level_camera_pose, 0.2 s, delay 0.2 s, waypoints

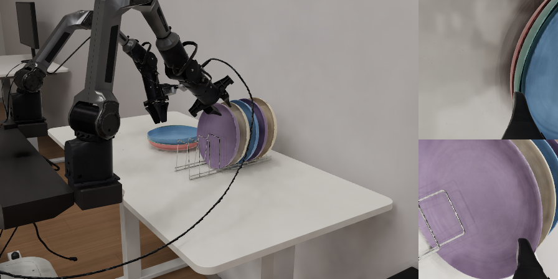R 38 294 1284, 49 59 65, 75 -66 4, 29. L -180 424 1651, 22 95 -22, 60 -31 -74, 39. Camera 498, 0 29 96, 100 0 0
R510574571549559565575434504029 L455606663522595478560469426039

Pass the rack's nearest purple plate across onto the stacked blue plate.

R516579579549558565574433503030 L452599665523595479560469426040
